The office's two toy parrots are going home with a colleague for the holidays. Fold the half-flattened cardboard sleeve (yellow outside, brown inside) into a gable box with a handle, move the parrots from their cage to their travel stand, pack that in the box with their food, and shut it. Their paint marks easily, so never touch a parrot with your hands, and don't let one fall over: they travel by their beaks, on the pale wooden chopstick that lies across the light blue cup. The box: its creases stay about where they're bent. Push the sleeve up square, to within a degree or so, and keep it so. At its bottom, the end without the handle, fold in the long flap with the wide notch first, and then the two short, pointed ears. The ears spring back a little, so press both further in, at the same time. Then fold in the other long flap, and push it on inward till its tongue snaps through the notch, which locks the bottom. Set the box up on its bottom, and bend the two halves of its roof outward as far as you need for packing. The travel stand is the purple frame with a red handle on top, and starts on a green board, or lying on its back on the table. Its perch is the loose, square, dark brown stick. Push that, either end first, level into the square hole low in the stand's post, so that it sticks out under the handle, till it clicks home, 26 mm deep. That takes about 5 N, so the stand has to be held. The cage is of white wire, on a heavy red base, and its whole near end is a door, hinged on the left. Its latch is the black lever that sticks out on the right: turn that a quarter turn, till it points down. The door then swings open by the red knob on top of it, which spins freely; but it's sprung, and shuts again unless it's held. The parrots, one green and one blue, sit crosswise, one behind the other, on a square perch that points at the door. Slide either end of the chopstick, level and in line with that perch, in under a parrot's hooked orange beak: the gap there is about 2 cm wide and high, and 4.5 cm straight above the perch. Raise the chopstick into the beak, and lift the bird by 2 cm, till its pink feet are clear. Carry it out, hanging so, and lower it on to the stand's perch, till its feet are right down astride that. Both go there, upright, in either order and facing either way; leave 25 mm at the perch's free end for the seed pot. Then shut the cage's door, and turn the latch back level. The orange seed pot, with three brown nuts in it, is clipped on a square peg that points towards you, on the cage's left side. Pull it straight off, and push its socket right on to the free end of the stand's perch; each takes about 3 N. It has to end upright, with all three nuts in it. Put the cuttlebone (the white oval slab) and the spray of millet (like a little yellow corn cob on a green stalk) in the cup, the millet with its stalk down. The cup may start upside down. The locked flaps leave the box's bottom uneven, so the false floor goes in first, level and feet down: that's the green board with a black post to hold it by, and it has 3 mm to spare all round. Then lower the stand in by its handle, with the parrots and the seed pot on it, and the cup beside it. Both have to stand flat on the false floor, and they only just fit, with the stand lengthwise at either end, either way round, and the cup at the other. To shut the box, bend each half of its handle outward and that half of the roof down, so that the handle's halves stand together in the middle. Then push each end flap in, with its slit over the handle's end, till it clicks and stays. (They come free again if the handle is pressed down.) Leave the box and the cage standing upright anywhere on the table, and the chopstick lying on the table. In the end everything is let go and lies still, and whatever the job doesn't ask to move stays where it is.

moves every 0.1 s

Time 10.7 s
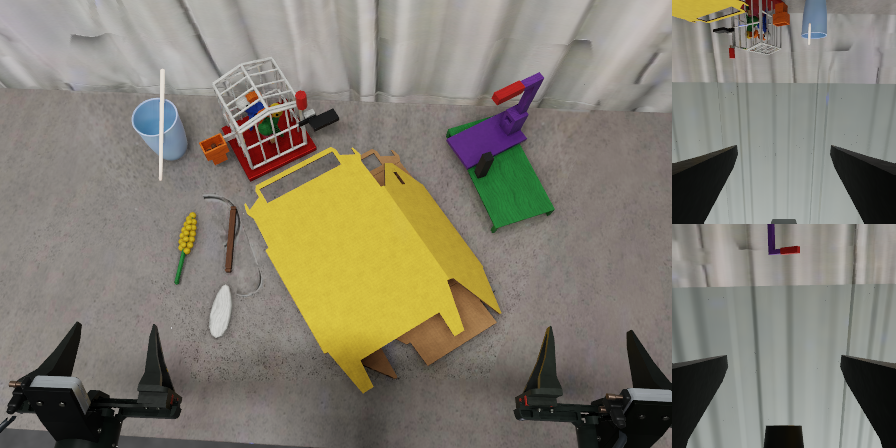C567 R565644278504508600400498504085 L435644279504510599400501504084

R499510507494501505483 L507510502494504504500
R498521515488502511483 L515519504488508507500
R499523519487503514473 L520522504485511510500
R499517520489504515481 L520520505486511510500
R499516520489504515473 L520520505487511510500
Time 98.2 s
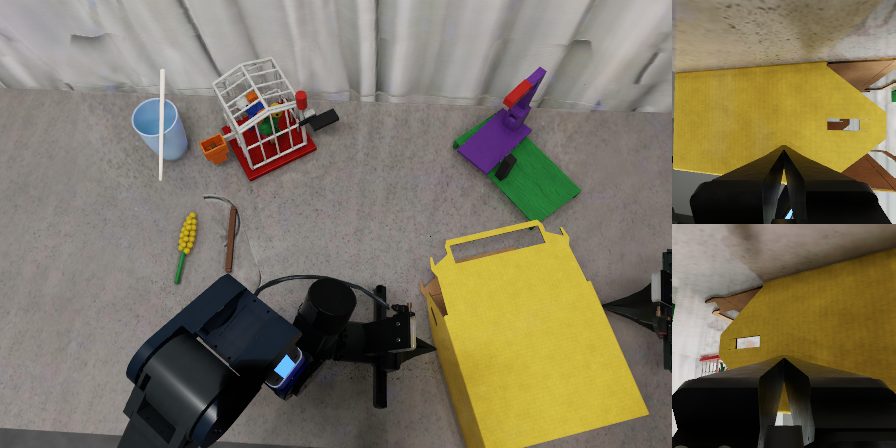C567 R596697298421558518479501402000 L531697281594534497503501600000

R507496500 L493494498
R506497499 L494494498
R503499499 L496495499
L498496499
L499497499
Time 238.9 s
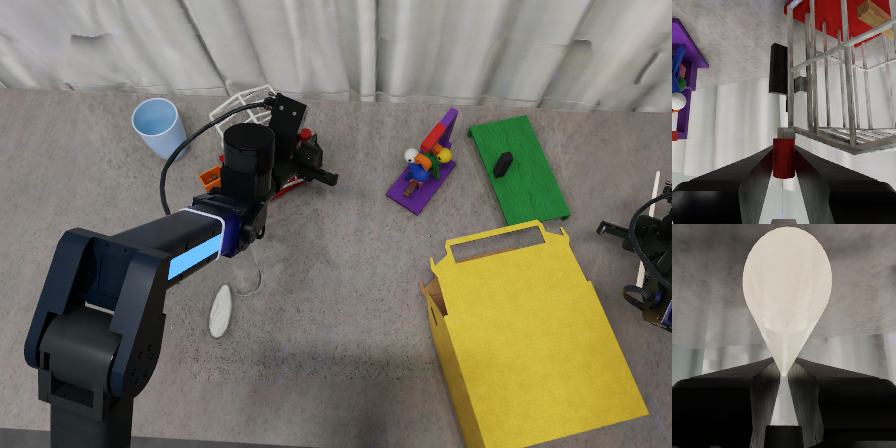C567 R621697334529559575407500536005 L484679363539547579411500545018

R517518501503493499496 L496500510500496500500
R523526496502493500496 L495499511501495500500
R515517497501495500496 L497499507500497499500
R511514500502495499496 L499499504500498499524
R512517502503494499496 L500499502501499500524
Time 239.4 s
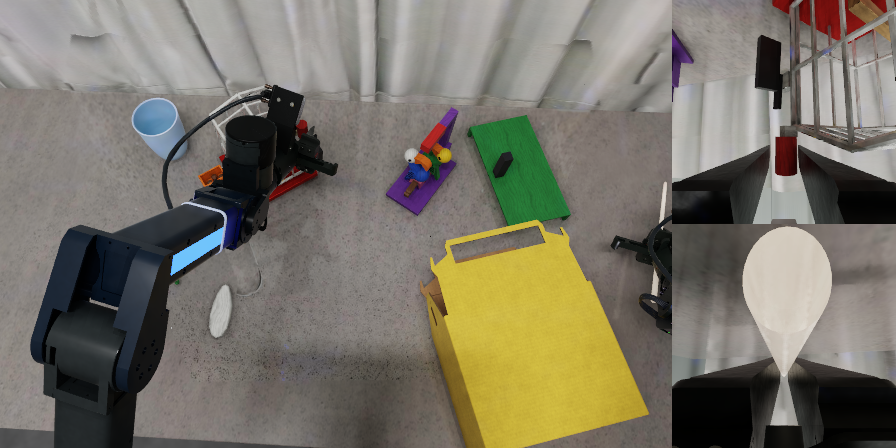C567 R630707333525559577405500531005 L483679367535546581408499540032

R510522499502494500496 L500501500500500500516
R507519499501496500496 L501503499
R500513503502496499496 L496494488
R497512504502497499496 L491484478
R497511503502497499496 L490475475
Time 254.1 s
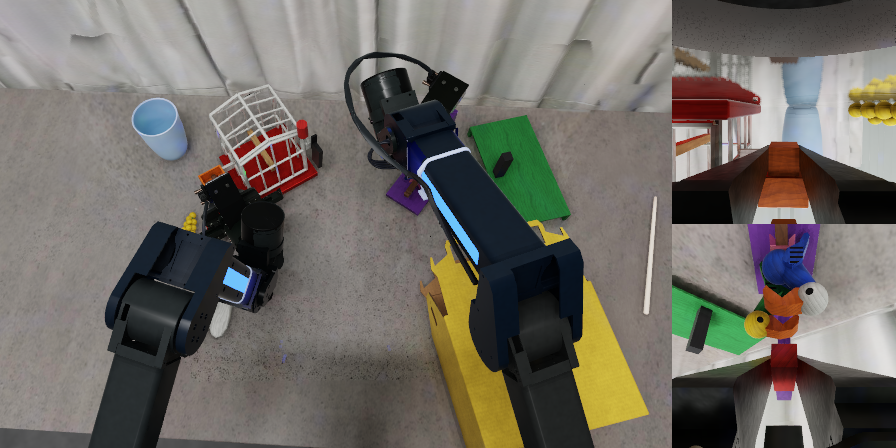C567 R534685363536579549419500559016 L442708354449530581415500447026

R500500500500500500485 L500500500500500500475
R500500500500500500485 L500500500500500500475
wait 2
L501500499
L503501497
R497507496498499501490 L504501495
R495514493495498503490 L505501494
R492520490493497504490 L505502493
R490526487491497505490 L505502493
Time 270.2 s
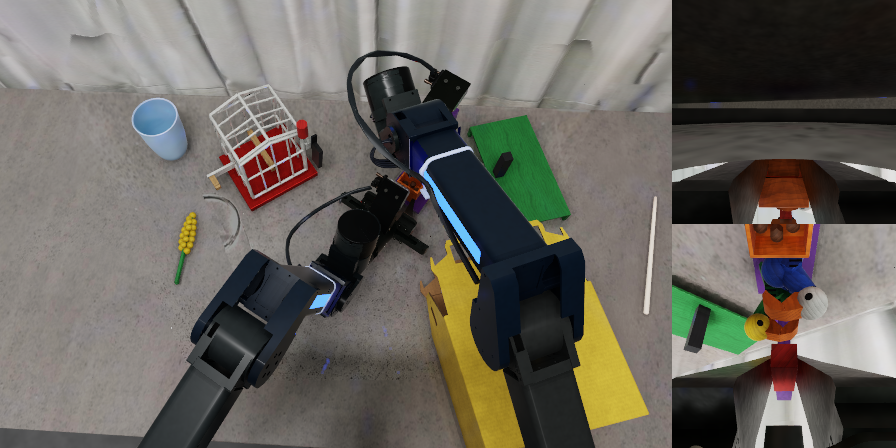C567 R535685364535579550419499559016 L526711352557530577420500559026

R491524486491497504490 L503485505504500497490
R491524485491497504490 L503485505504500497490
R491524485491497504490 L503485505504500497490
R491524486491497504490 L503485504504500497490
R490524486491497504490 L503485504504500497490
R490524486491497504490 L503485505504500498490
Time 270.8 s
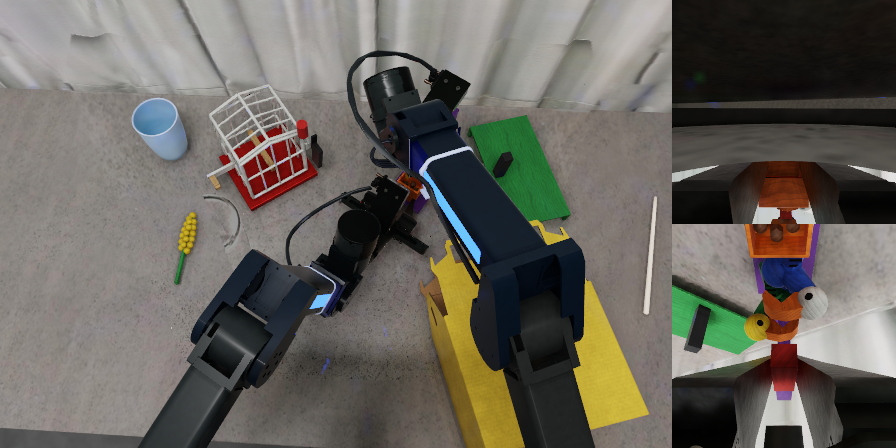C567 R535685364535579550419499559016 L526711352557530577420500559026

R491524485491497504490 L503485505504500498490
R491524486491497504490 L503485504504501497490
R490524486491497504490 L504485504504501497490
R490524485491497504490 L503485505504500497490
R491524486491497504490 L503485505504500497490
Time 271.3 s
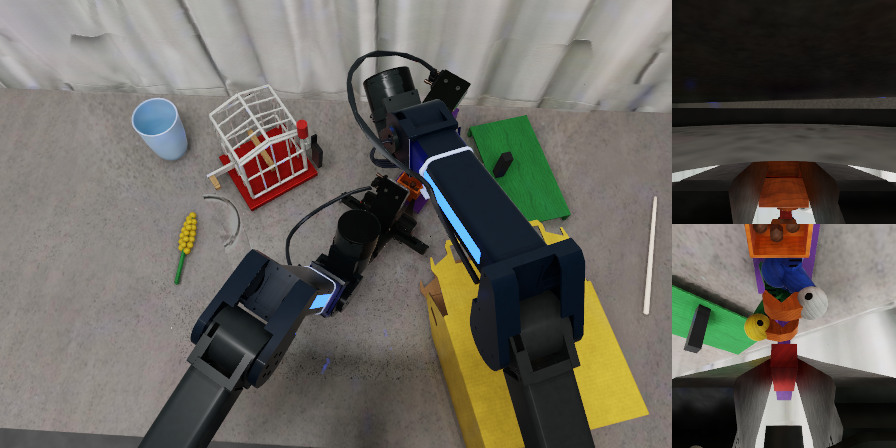C567 R535685364535579550419499559016 L526711352557530577420500559026

R491524486491497504490 L503485505504500497490
R490524486491497504490 L503485505504500497490
R491524486491497504490 L503485504504500498490
R489526484490497505490 L503486504504500498490
R487528483489496506490 L503486504504500498490
R485530481488496506490 L504486504504501497490
R485530481488495506490 L503486504504501497490
R485530481488495507490 L503486504504500497490
R485530481488495507490 L504486504504500497490
R485530481488495507490 L503486504504500498490
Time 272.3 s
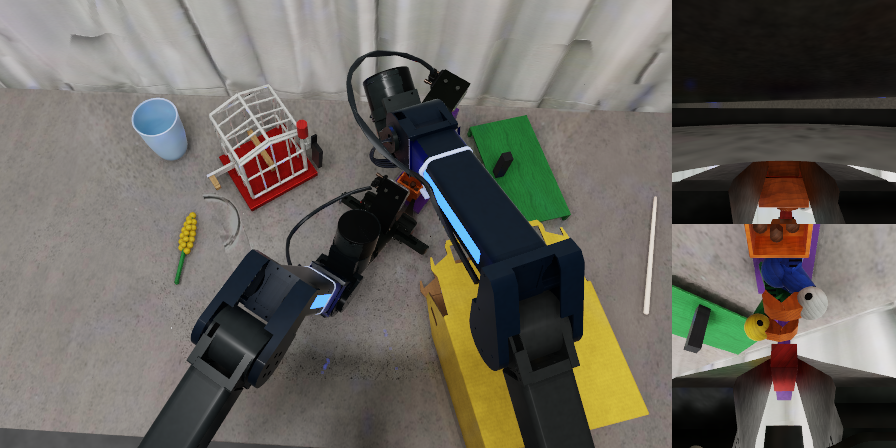C567 R535685364536579550419499559016 L526711352557530577420500559026

R485530481488495506490 L503486504504501498490
R485530481488495506490 L504486504504501497490
R485530481488495506490 L504486504504500497490
R485530481488495506490 L503486504504500497490
R485530481488495506490 L503486504504500498490
R485530481488495507490 L503486504504501498490
R485530481488495506490 L503486504504501497490
R481532479487495507490 L504487504504500498490
R478534477486494508490 L504487505504500498490
R478533477486494509490 L504487505504500498490
R479533477486494509490 L504486504504501497490
R479533477486494509490 L503487504504501497490
R478533477486494509490 L503487504504501498490
R487524484490496506490 L501494501502500499490
R495515492494498503490 L498503498500500500490
R494516491494498503490 L499502498500500500515
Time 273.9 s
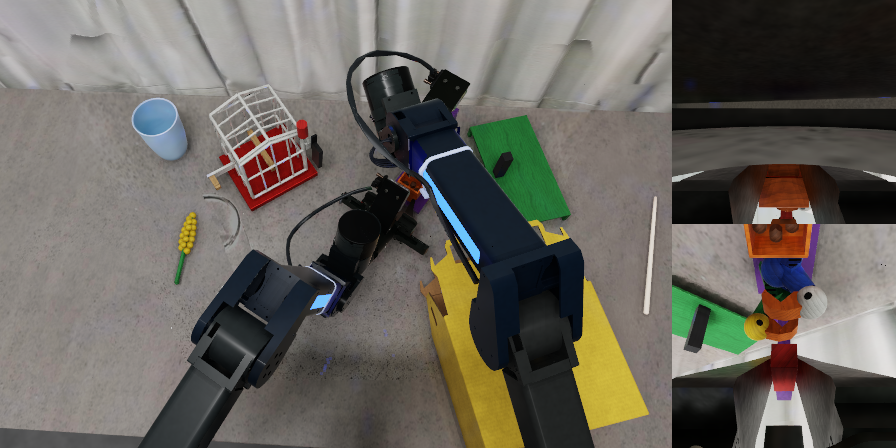C567 R535685364536579550419499559016 L526711352557530577419500559026

R494517490494497503490 L499500499500500500515
R493517490494497503490 L499500499500500500513
R493517491493498503490 L499502499
R493517491493498503490 L499503499
R494517490494498503490 L499503499
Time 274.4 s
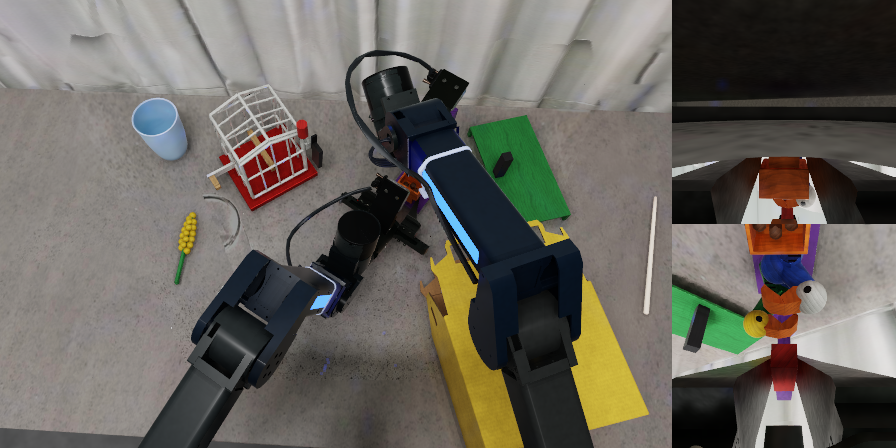C567 R535685364536579550419500559016 L527710352557529577419500559039

R494517490494498504490 L499503499
R493517490494498504490 L499503499
R492517490494498503490 L499502499
R493517490494498503490 L492503489
R494517490494498503490 L485503480
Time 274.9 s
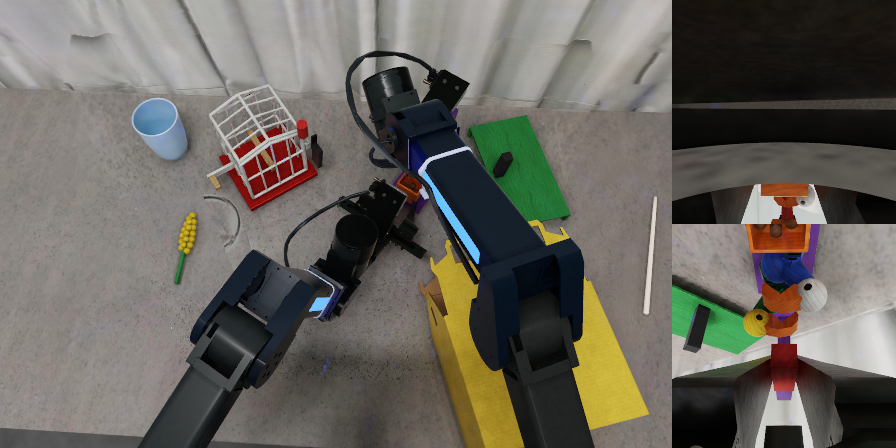C567 R535685364536579550419499559016 L526711350557529577419500559039

R494517491494498503490 L480491482
R493517491494498503490 L480479491
R493517490493498503490 L486478497
R494517490494498503490 L488482500
R494517490494498503490 L489487500
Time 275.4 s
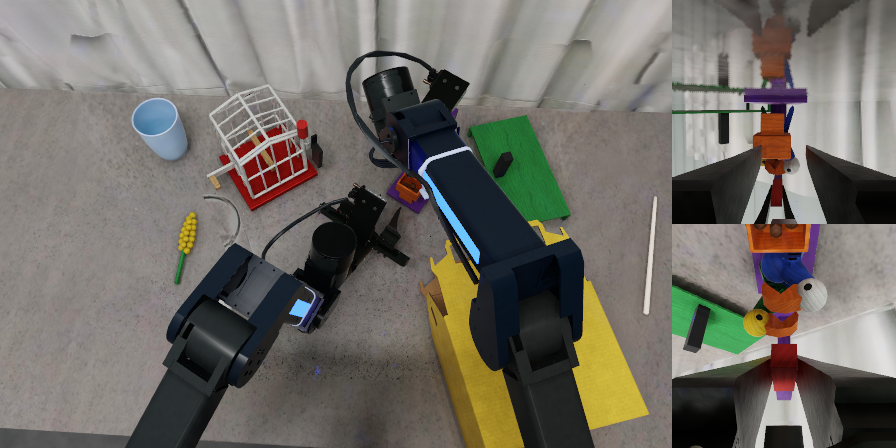C567 R535685364536579550419499559016 L517705345556529578419500559039

R494517490494498503490 L491487501
R494517491494498503490 L494490500
R493517491494498503490 L494493500
R493517491493498503490 L495494500
R494517491494498503490 L495494500
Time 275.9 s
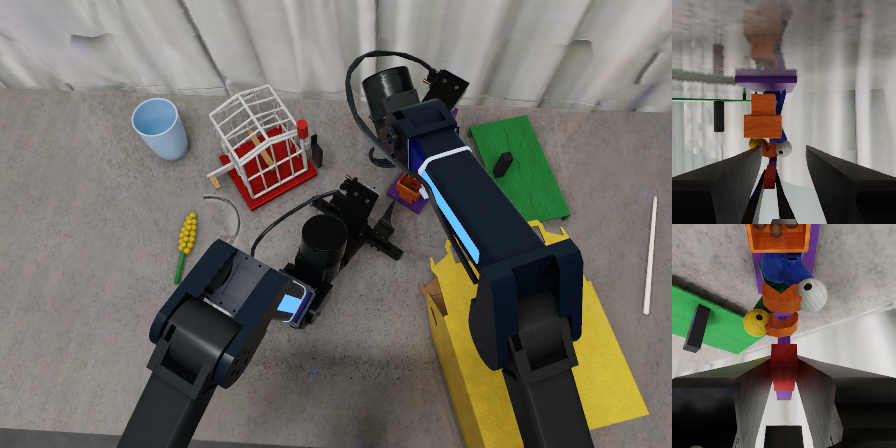C567 R535685364536579550419500559016 L515700346556528578419500559039

R494517490494498503490 L495495500
R493517490494498504490 L494495500
R493517490494498503490 L496496499
R493517490494498503490 L498499499
R494517491494498503490
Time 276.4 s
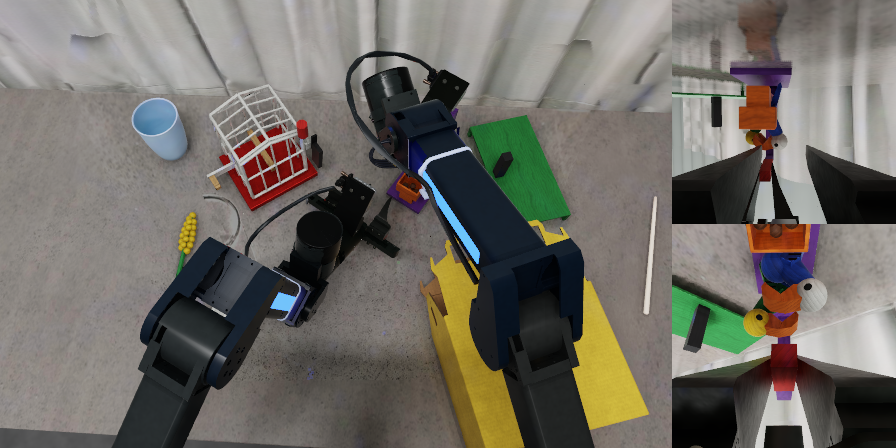C567 R535685364536579550419499559016 L513698346556528578419500559039

R494517491494498503490
R494517490494498503490
R493517490494498503490
R493517491493498503490
R494517491493498503490
R494517490494498503490
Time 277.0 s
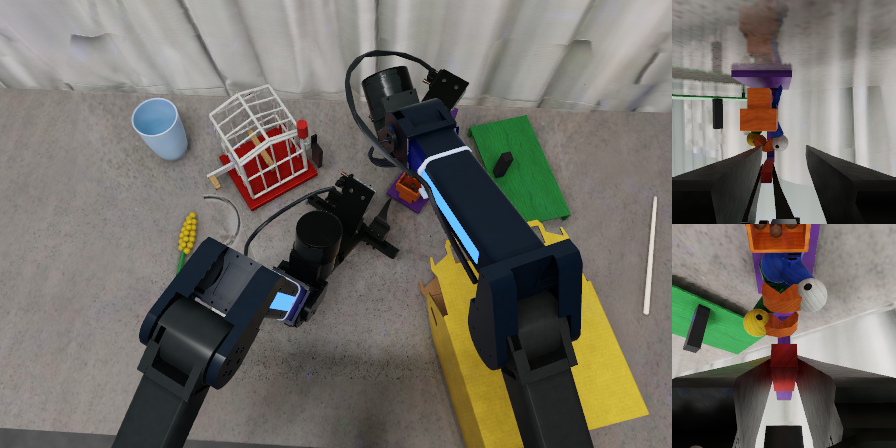C567 R535685364536579550419500559016 L513699346557529577419500559039

R493516490494498504490
R493517490494498504490
R493517490494498503490
R493517490494498503490
R497508495497499502490
R501500500500500500490
R500495500
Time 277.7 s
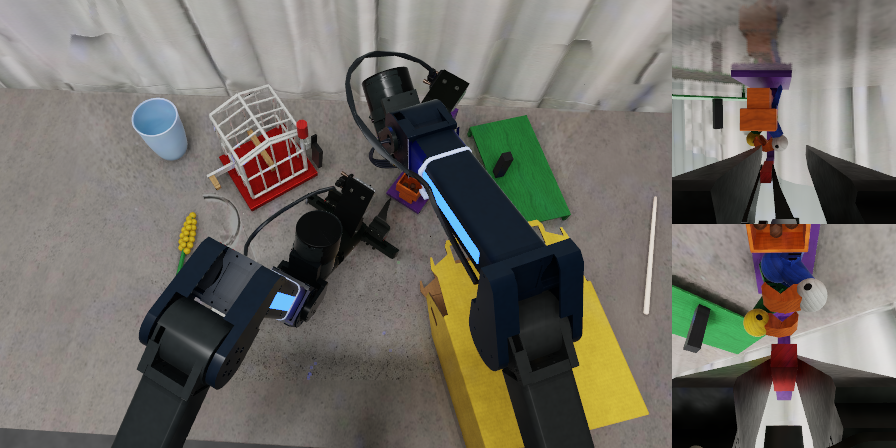C567 R535685364536579550419500559016 L513699346557529577419500559039

R499492498
R501489499499495500490
R503486500501491500490
R504487502502486500490
R505488505503483500490
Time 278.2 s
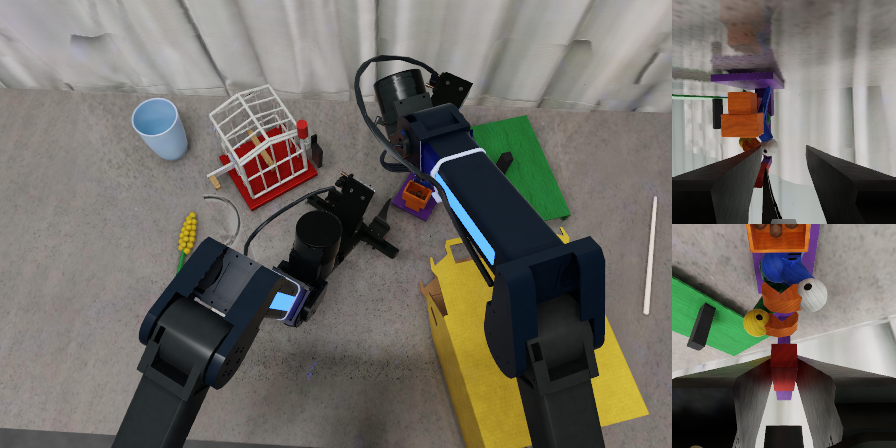C567 R536684361530581550413502549016 L513699346557529577419500559039

R504489507504482500490
R503489507504482500490
R502489506505482500490
R502489506504482501490
R502489506504481501490
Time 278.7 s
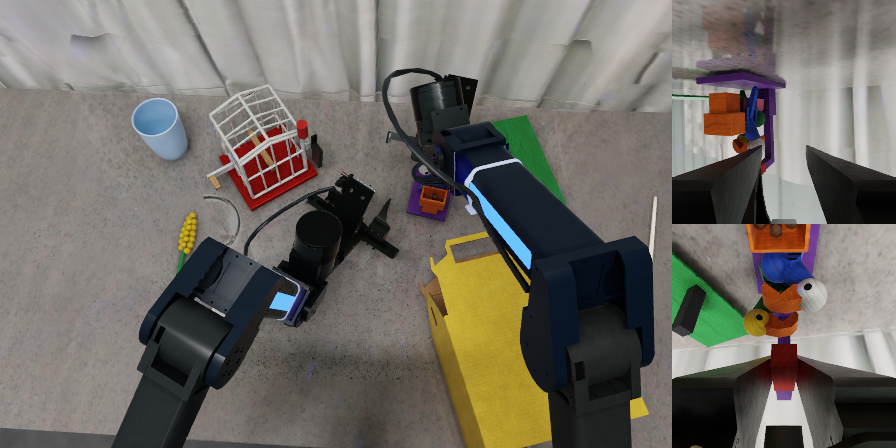C567 R539684361515582556403501524016 L513699346557529577419500559039

R502489506504481501490
R502489505505481500490
R501489505504481500490
R499488506504487501490
R497489506504494501490
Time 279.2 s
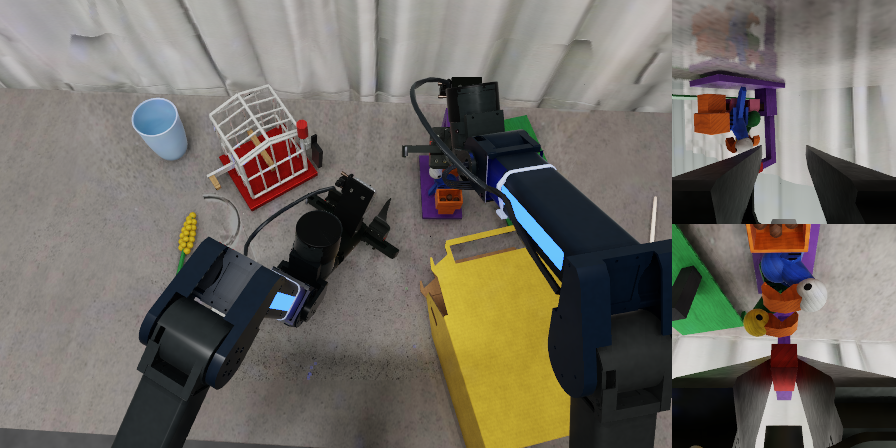C567 R542684360502582558400501501016 L513699346557529577419500559039

R495493506504497501490
R495497506504498501490
R495501506504499501490
R496504505504499501490
R496503504503499501490
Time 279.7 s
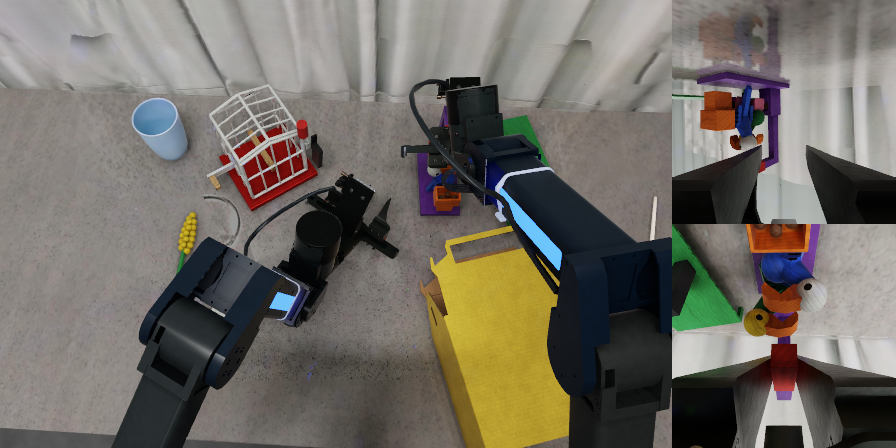C567 R541684362501580560400501501016 L513699346557529577419500559039

R497502502
R498501500500499501523
R497501500500499501523
R497501500500499501518
R497501500
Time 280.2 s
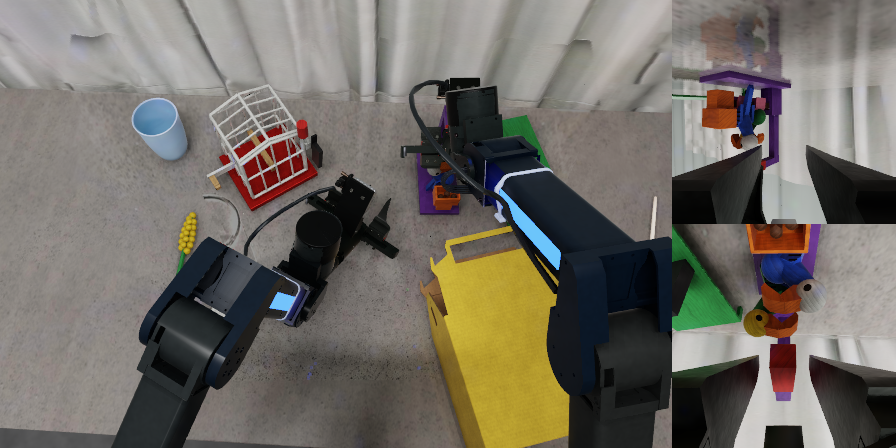C567 R541685362501580561400501501037 L513699346557529577419500559039

R497500500
R497500500
R497500500
R497500500
R497500500
R498479500
R498456500
R499461501
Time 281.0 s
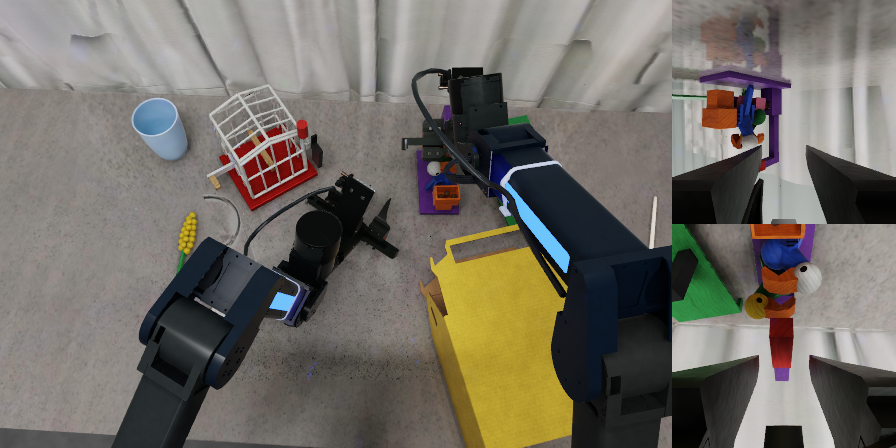C567 R541676362500579561400500500037 L513699346557529577419500559039

R499480501
R500502497
R500503497
hold
hold
hold
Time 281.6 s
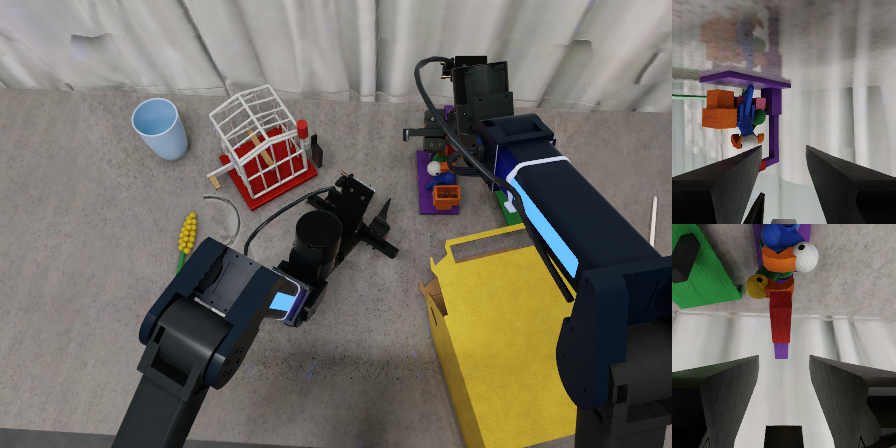C567 R541674362500579561400500500037 L513699346557529577419500559039

R514501497500499500500 L492500503500495500484
R529501494500498500500 L485501506500489500484
R534498496 L482500508501487500490
R534498499503497499500 L481499509501485499483
R532503499503495499500 L481500509501484499484
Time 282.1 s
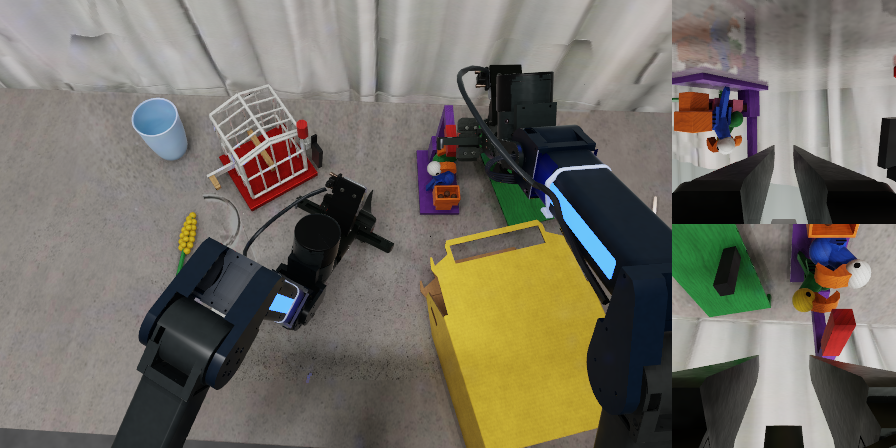C567 R553676359499580560400500498037 L507699348544529585412499547012

R526504499503494500500 L483501508500486499492
R526511502503493500500 L482502507500486499493
R521518505504490500500 L480503508500485499493
R516521505503490500500 L482503507500486499500
R515526505502490500500 L482504506500486499500
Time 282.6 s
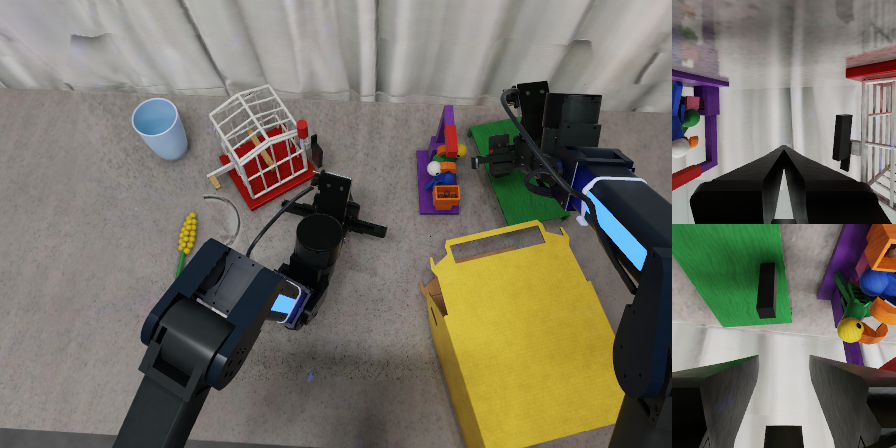C567 R564684359493579561401500488037 L500698352527528592404499529000

R513525507503489500500 L482506506499486500500
R512525507503489500500 L482506505499486500500
R508513506503493500500 L488506503499491500500
R502501505503497500500 L486506503499490500500
R498496505503498500500 L484506504499488500500
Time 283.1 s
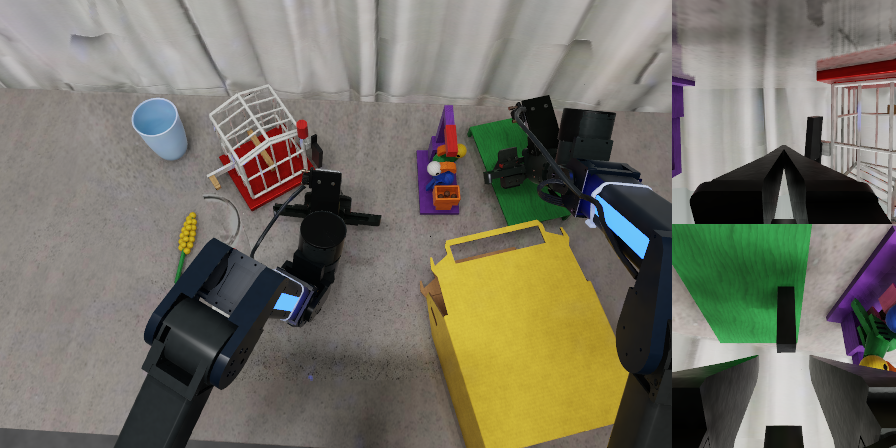C567 R569693360485578561403500477037 L494699354512528595401499513000

R498496503 L482506505500486500500
R498497502 L488506503500491500500
R499498502 L490506501499492500500
R499498502 L490505501499493499500
R499498502 L489505502499492500500
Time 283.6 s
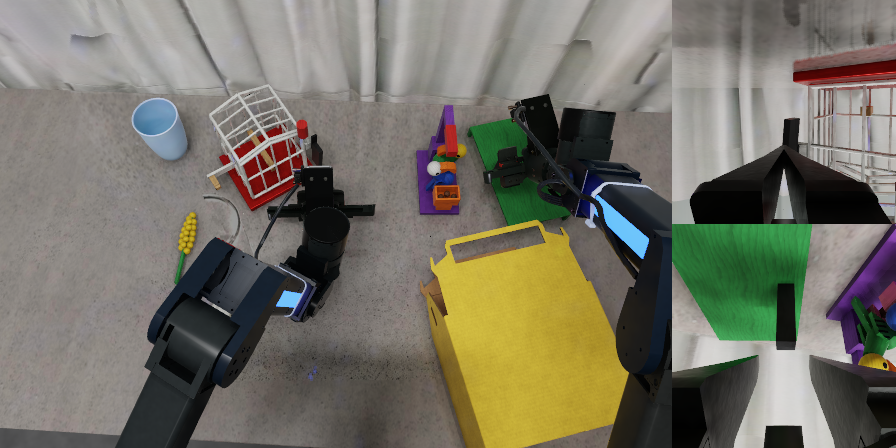C567 R569693361485577562403500476037 L488699357498528596400500498000

R499498502 L489505502499492500500
R499498502 L489505502499492500500
R499498501 L489506501500492500500
L491506501500494500500
L494505499499496500500
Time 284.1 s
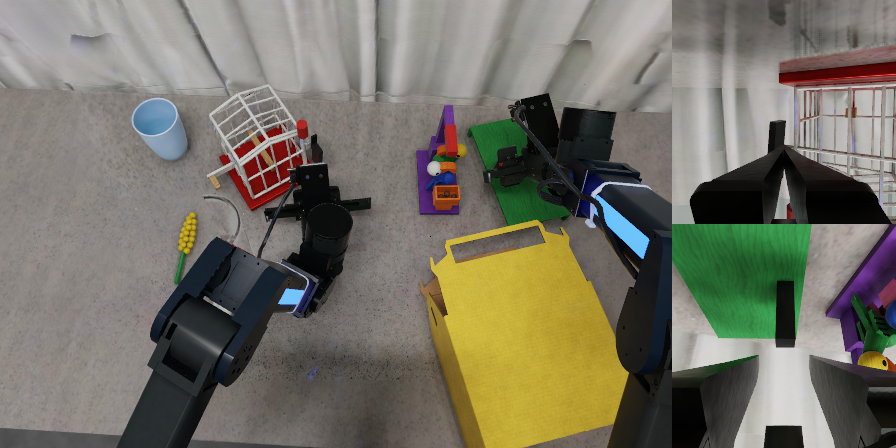C567 R569693361485577563403500476037 L485700358490528595401500489000

L496504499
L497503499
L497502500
L497502500
L497502500
L497502500
L497502500
L498502499
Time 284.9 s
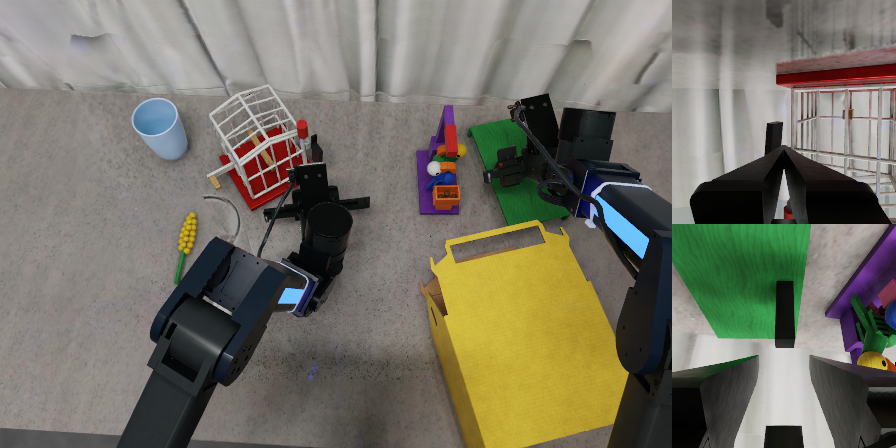C567 R569693361485577562403500476037 L484700358488529595401500488000

L499502499
L500502499
L500502499
L500502499
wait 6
L499502508
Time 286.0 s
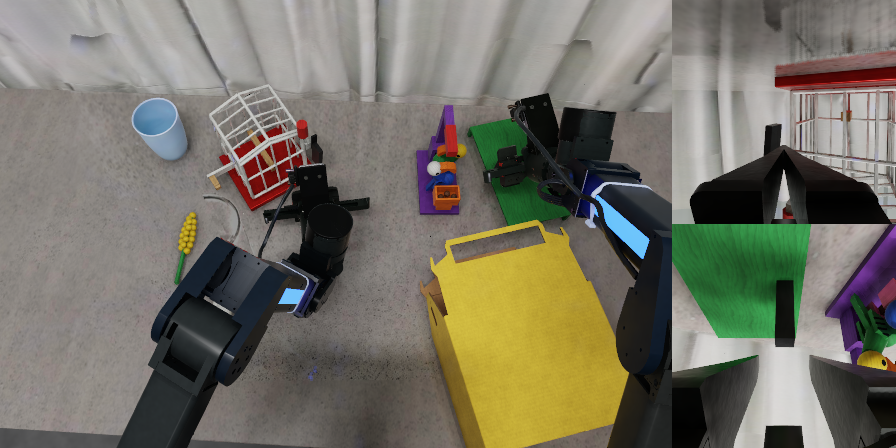C567 R569693361485576563403500476037 L484701358488529595401500487000

L497504515
L499506517
L502507516
L507507514
L511506512
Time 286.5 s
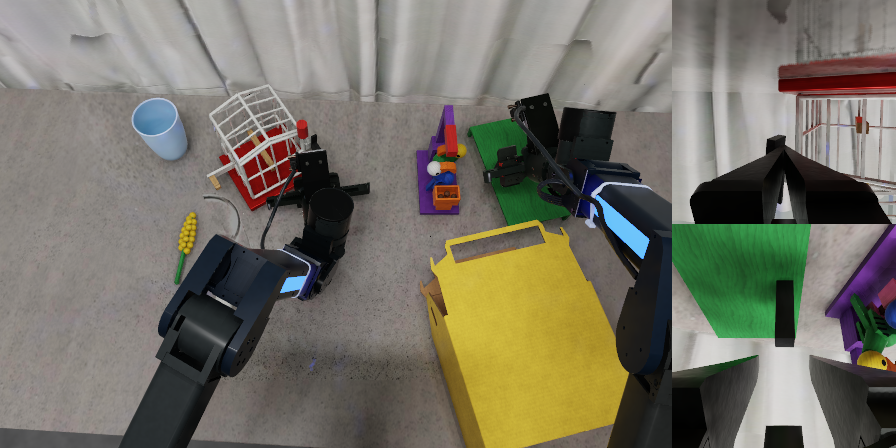C567 R569693361485576563403500476037 L485703366487528595401501486000

L516503510
L517500510
L514495508
L509492506
L505491504
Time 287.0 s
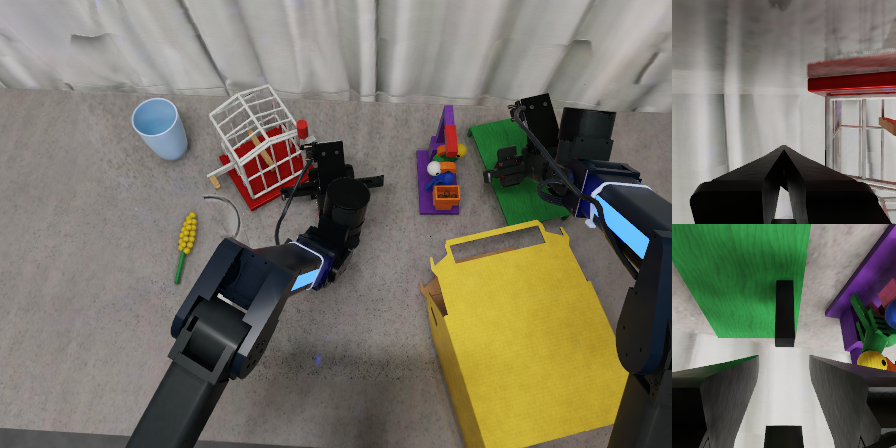C567 R569693361485576563403500476037 L490703369488529595401499487000

L504489503
L504486503
L505483504
L505482505
L504482505
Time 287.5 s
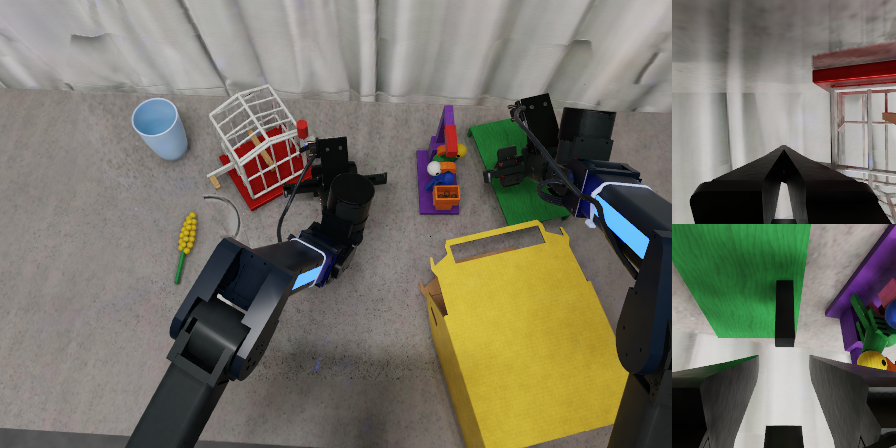C567 R569693361485576563403500476037 L492701369487532594401498488000

L503483505503501499500
L502484505504500498500
L502485505504500498500
L501486505504500498500
L503491492504500498500
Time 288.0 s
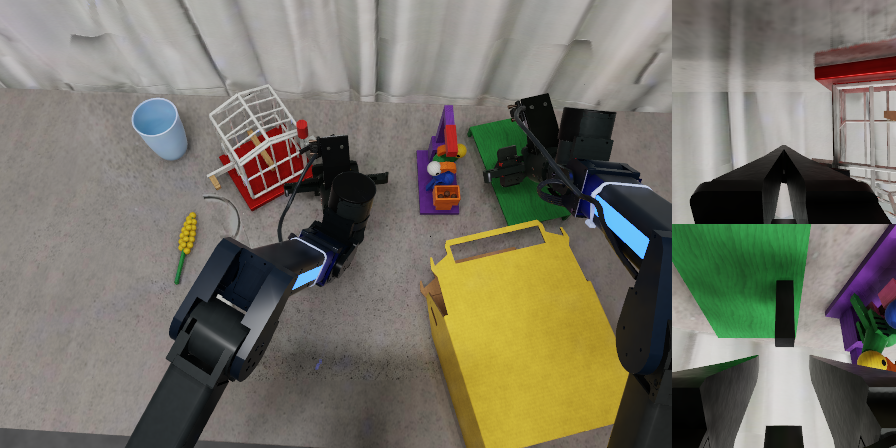C567 R569693361485576563403500476037 L492701368488531594401498488000

L505496479504500498500
L506500475503500498500
L505495478
L502486483
L502481488
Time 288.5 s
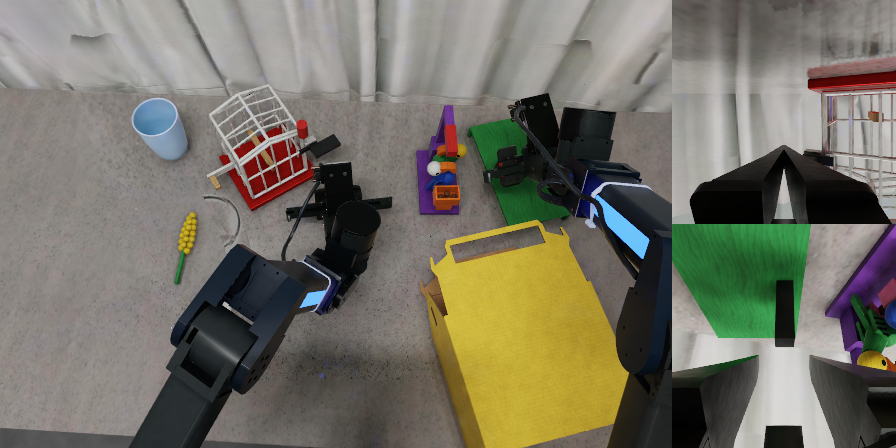C567 R569693361485576563403500476037 L494700358488530595401499488000

L503484490
L502489491
L501491493
L501491494
L502490494
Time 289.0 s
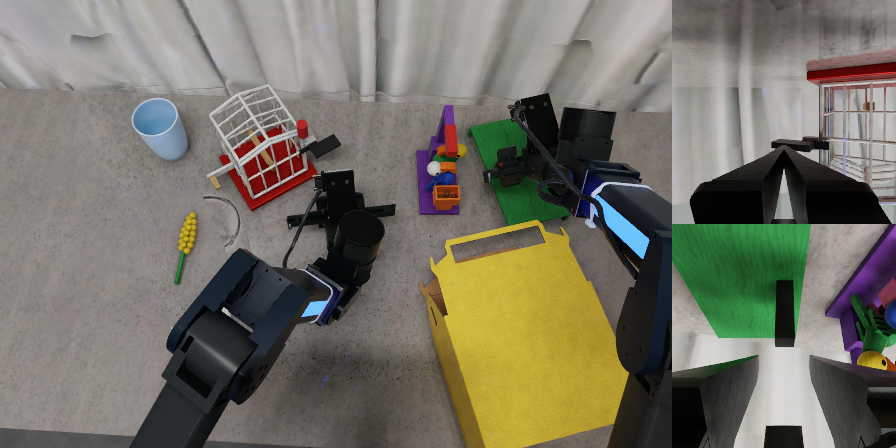C567 R569693361485576563403500476037 L494698353488529595401499488000

L501490495
L502490495
L501492497
L501493499
L500494501
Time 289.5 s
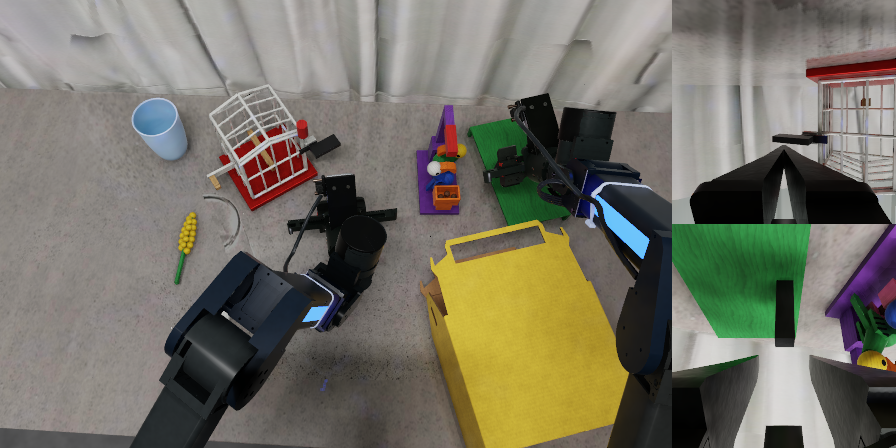C567 R569693361485576563403500476037 L495697351488529595401499488000

L500494502
L500494502
L500494502
L500494502
L500494501
L500495501
L500498501
hold
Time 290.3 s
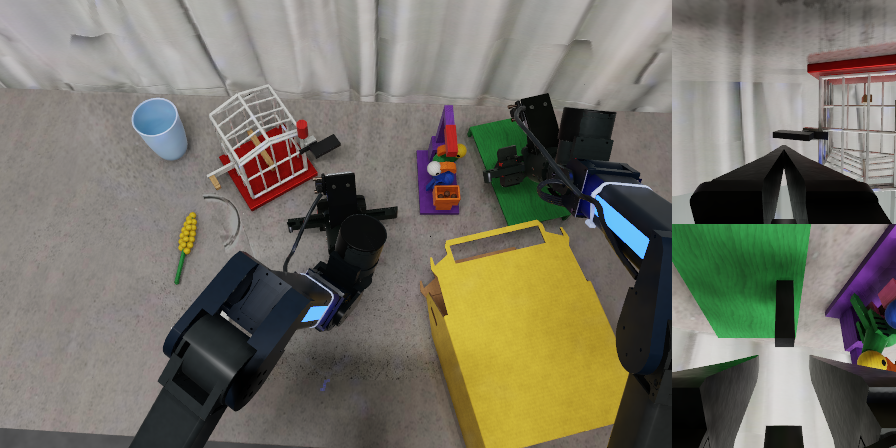C567 R569693361485576563403500476037 L495695351489528595401500488000

hold
L504498494496504495514
L508497488492509490506
L512497486490513486505
L513499485489513485500
L513501483488513486500
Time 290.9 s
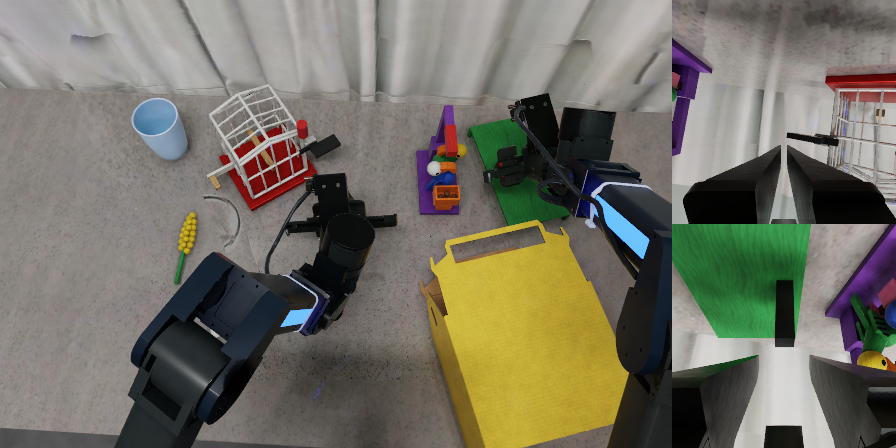C567 R569693361485576563403500476037 L498694346507540591401516501005

L514499483488514486500
L514498483489514486505
L514499483489513485505
L514499482489513485506
L514498482489514486500
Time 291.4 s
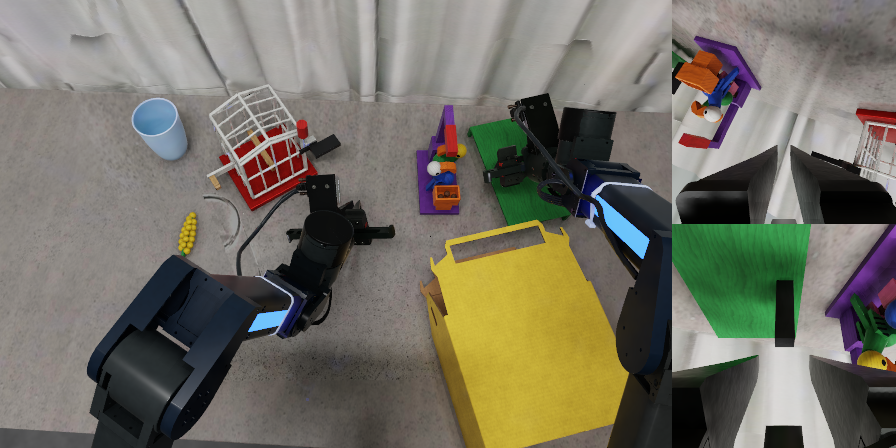C567 R569693361485576563403500476037 L504693338535550579409539515012

L513497482489514486505
L513497482489514486500
L514497481488513485505
L514497480488514485500
L514496480489514485506
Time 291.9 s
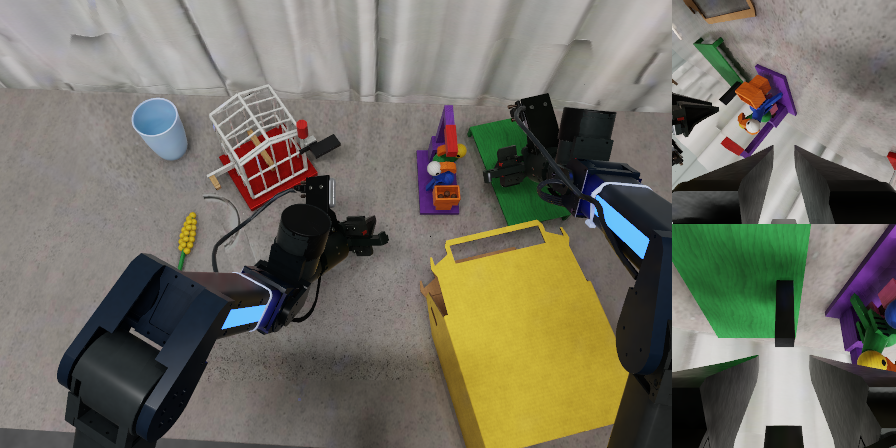C567 R569693361485576563403500476037 L509691331561552561425562523019

L513496480489514486500
L513496481489513486506
L514496480489514486500
L514496480489514485505
L513498480489514485500
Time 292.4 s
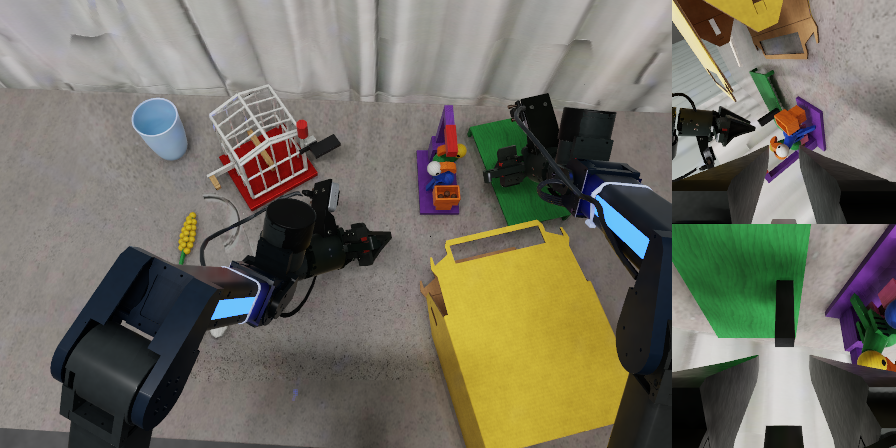C567 R569693361485576563403500476037 L514690323581544538445580523027

L514497480489514485500
L514496480490514485500
L515496480490514485500
L514497480489514485500
L515497480489514485500
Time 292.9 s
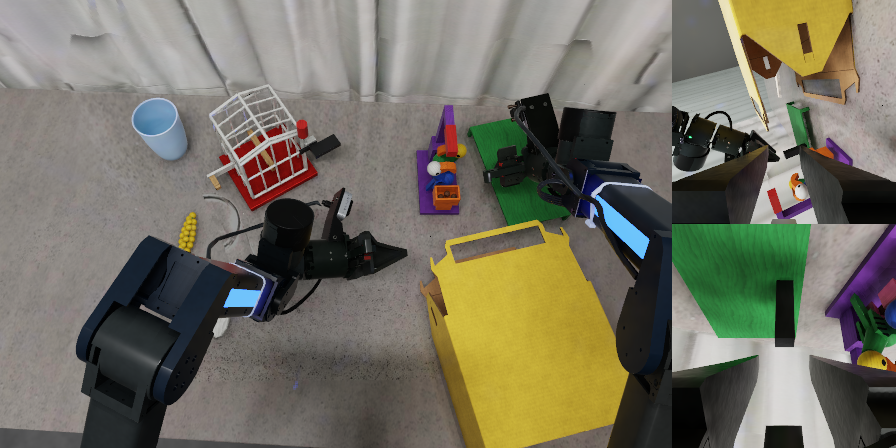C567 R569693361485576563403500476037 L521689315595528515470594517028

L515497479489514485500
L514497480490513487500
L513497482492511488500
L511497486494509490500
L506498490496506494500
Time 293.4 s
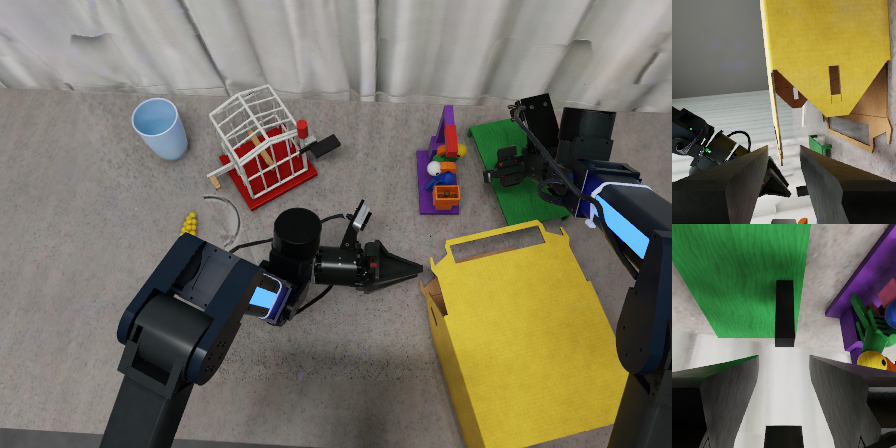C567 R569693361485576563403500476037 L526688308599511497489599507028

L505498491497506495500
L505499492497506495500
L506501490496506495500
L505500489496506495500
L505500490496506495500
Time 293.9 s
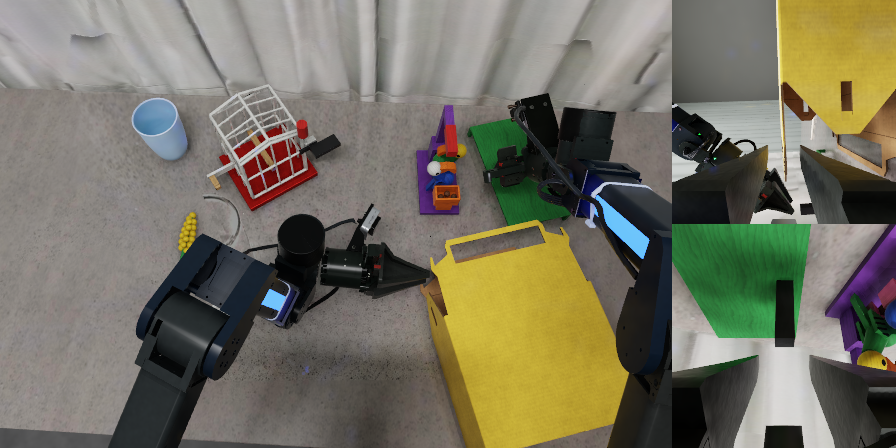C567 R569693361485576563403500476037 L529688306599503490497600502028

L504500491497505495500
L502501493498504497500
L501501495
L500501497
L499502497
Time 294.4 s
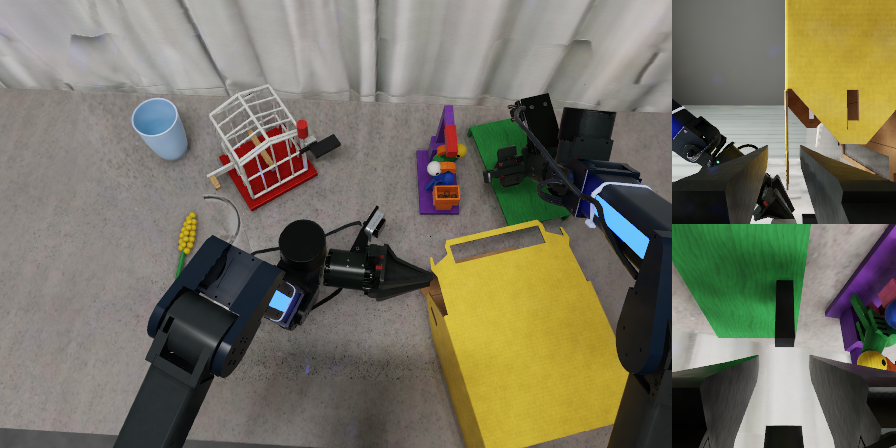C567 R569693361485576563403500476037 L530687305599499487501600500028

L499502496
L499502496
L500502496
L500502497
L500502497
L499502497
L499502497
L500502496
L500502496
L500502497
L499502497
L499502497
L499502496
L499502497
L500502497
L500502497
L500502497
L499502497
L499502497
L500502497
L500502497
R499506503 L509502496
R499511505 L518502495
R499510504 L516502495
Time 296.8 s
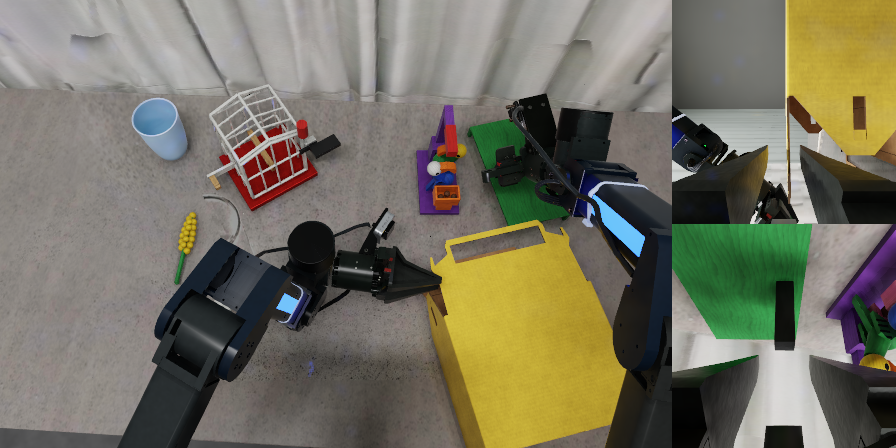C567 R568694362484576563403500475037 L533687304599499486501600500028

R499510503 L513503497
R500508504 L512503499
R500510504 L512503500
R500509503 L511503497500499501500
R500506503 L507503498
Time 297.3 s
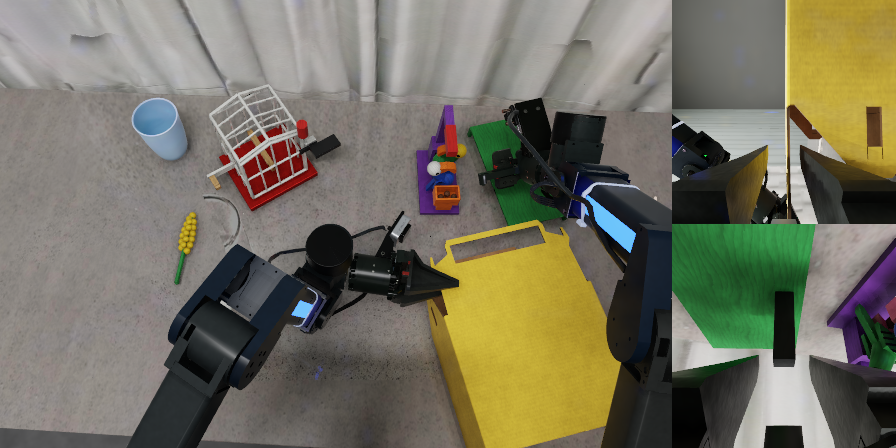C567 R568698363484577562403500475037 L539687302599499486500600499028

R500505503 L502503500
R500507503
R500510503
R500510504
R500507503
